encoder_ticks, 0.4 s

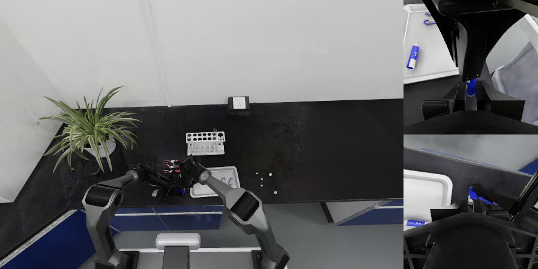R joints 46 121 -100 9 65 29, 300 52 88, 3 20 -98, -24 95 19, 7. L joints -11 117 -61 -60 61 -52, 296 72 44, -16 -74 -65, -98 17 5, 12. Camera -56 -58 921, 63 2 -77, 0 -100 -3
2571,3428,911,2152,2788,2374,7,1925,3376,1350,1364,2744,1459,12

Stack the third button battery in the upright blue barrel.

2572,3440,905,2154,2790,2379,3,1924,3376,1350,1364,2744,1459,0
